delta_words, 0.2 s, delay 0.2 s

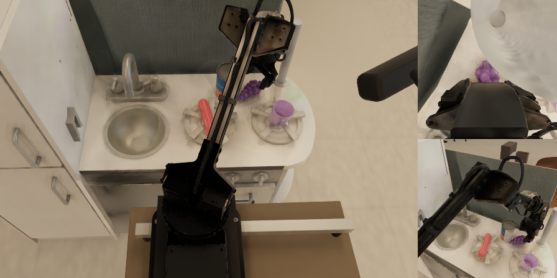R 142 658 609, -12 99 -4, 58 4 -82, 50. Camera 718, 2 84 54, 100 -3 0

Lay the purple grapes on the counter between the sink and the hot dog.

R left 5 down 37 near 1 ccw 1
